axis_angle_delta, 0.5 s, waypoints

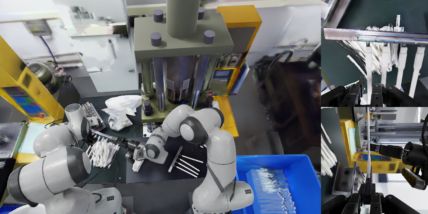R 398 260 192, 42 91 -2, 1 2 100, 16. L 378 407 189, -15 5 -99, -37 -93 1, 17. Camera -101 -28 1327, 53 -1 -85, -6 -100 -2

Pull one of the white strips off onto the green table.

right position: 0.1 0.0 0.0; gripper: 0.0
left position: -1.7 0.8 -0.2; rotation: 0.48 -0.86 -0.18 1.1; gripper: 0.0
